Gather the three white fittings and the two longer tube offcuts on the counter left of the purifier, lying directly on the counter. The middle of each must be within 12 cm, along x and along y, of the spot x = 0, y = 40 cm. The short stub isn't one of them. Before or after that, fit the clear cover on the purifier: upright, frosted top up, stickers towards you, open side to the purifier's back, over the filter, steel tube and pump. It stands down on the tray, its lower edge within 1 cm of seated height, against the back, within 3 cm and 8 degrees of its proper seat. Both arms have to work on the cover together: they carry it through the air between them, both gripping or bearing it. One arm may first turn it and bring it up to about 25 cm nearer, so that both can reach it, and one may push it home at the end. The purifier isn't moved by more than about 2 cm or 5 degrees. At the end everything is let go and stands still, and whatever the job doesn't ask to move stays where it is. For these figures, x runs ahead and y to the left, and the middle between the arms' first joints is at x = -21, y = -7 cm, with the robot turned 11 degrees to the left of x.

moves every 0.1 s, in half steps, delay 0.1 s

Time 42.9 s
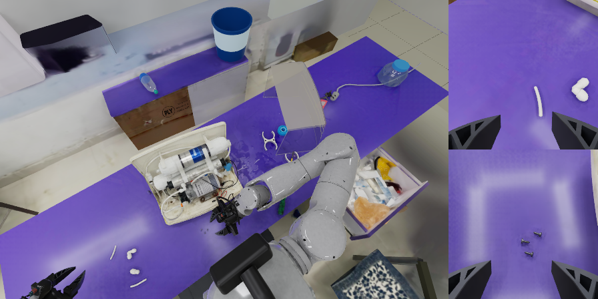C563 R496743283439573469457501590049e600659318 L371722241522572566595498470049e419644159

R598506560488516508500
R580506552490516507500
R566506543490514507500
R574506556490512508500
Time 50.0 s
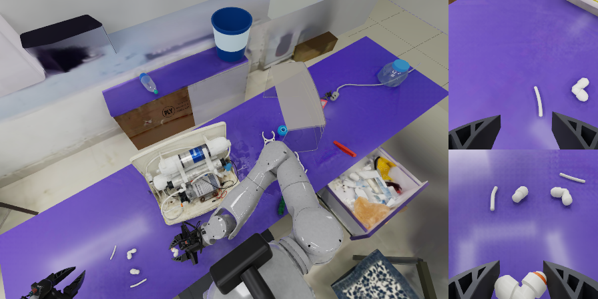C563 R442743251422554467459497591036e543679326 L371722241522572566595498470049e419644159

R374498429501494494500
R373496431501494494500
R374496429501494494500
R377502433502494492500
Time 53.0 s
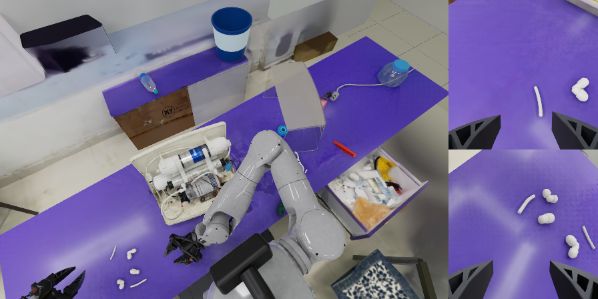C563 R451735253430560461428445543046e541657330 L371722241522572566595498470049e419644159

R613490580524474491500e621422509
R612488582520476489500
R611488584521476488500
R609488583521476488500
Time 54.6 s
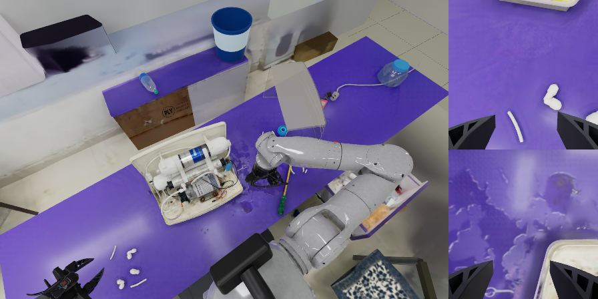C563 R534721329493600499420494440046e614645307 L390719246528576559577519439058e424638156

R505450630553472489500 L568486520504536515500
R495448627555472490500 L564488518504534511500e504486502
R483448624554472492500 L575490514504540511500e498490505
R475448623553474494500 L587496511503546508500
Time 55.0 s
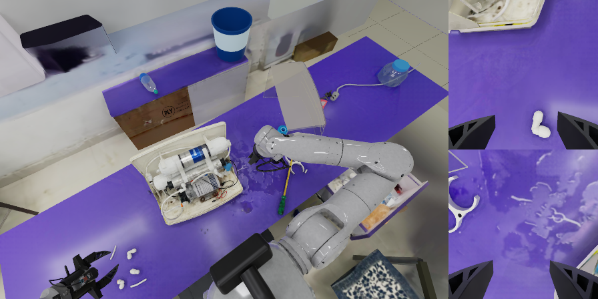C563 R534710361496590544438532428046e612643309 L406716250536578551551529419058e424637156

R476448621554476492500 L592494511502548505500
R478452620553478489500 L591492513503548503500
R483458620551482486500e461448522 L589492512503546503500
R490462623550486481500e446434526 L585494510504544502500
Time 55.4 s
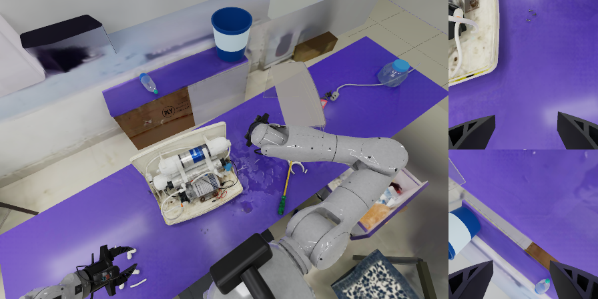C563 R528699387491566575453563438046e607639313 L425715252549579537520531407058e422639157

R506466626549492474500 L563494507504534502500
R513476625546498471500 L541496506502522501500
R524482625544506465500 L521498503502512501500
R529488623542512462500 L507500503
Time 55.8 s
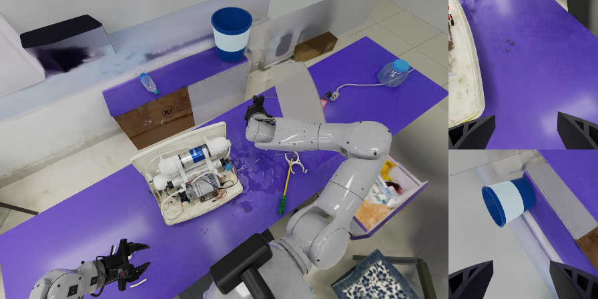C563 R530693410498540592467586461046e594631319 L434714252554579529504532405058e419642159

R541496618538522460500e382512552
R550504611534530459500e374536550
R553510597530536459500
R558514586525540461500
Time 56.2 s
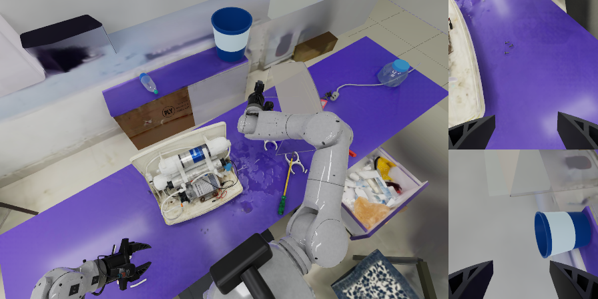C563 R542693436528509596494600492046e570637329 L434714253554579529503533405058e419643160

R539512560517528473500
R522504534512518483500
R510500516505508494500e464520501
R500498504e483500499
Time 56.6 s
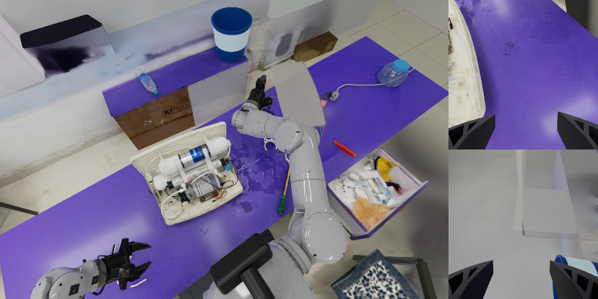C563 R548696445542497591507600500046e556649333 L434714253554579529502533406058e419643160

R497492501
R497496501
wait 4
R512498492500510500500
R524498487502518501500
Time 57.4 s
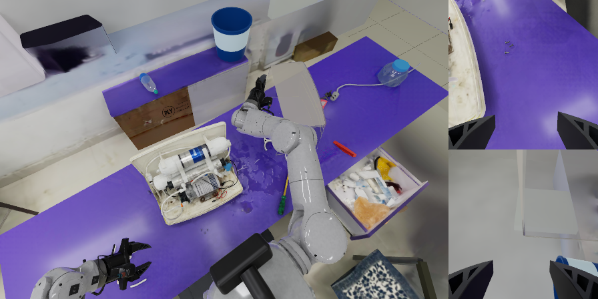C563 R550695444545496589508600500046e554649332 L434714253554579529502533406058e419643160

R534500478502526501500
R545500470502532501500
R544498465504534502500e469510497
R543498463504536502500e460510495
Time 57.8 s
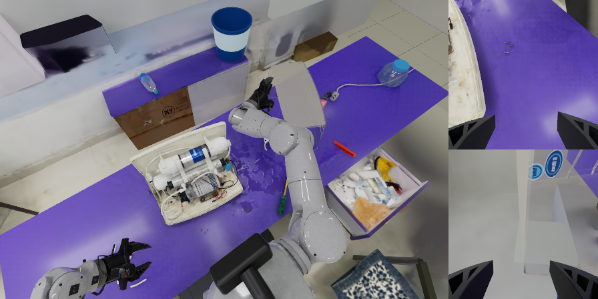C563 R558695439561496579507600500046e553652332 L434714253554579529502533406058e419643160

R536490455503534497495
R539496448503534499495
R541500444503534499491
R542498442503534499493e444492488
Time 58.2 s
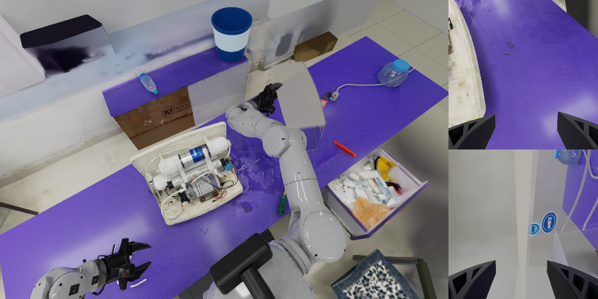C563 R568695426582495556507600499039e546653331 L434714253554579529502533406058e419643160

R536488446505530498487
R532478455507526494490
R527486464503520497489
R521490474503512497493
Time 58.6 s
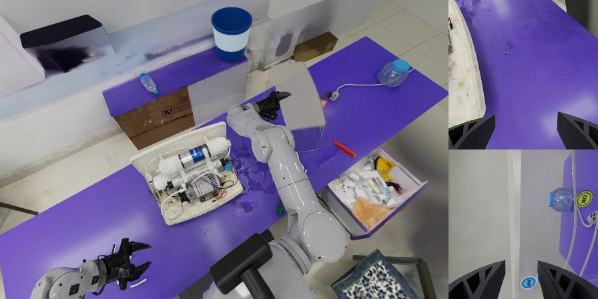C563 R575694417592494540507600500025e538652329 L434714253554579529502533406058e419643160

R513494486501506498477
R504496495501502498479
R501500498500500500493e479504493
R500500500500500500494e481504494
